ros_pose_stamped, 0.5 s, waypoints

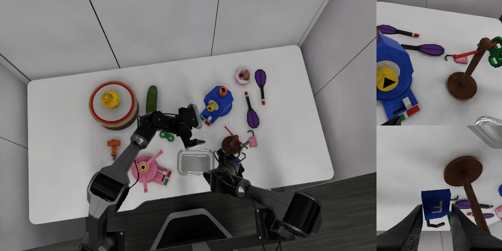R 227 -190 108, 36 -39 -85, 86 48 14, 27. L 355 -75 139, -2 -70 -71, -100 -4 6, 89. Camera 65 2 1257, 27 -3 -96, -13 -99 0
right_pose: {position: {x: 0.2267, y: -0.1898, z: 0.1079}, orientation: {x: 0.503, y: 0.820, z: -0.074, w: 0.263}}
right_gripper: {position: 0.0272}
left_pose: {position: {x: 0.3546, y: -0.0753, z: 0.1386}, orientation: {x: 0.673, y: -0.635, z: 0.254, w: 0.282}}
left_gripper: {position: 0.0893}

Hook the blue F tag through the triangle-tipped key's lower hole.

right_pose: {position: {x: 0.2286, y: -0.1895, z: 0.1059}, orientation: {x: 0.496, y: 0.823, z: -0.081, w: 0.264}}
right_gripper: {position: 0.0073}
left_pose: {position: {x: 0.3549, y: -0.0755, z: 0.1389}, orientation: {x: 0.673, y: -0.635, z: 0.254, w: 0.282}}
left_gripper: {position: 0.0900}
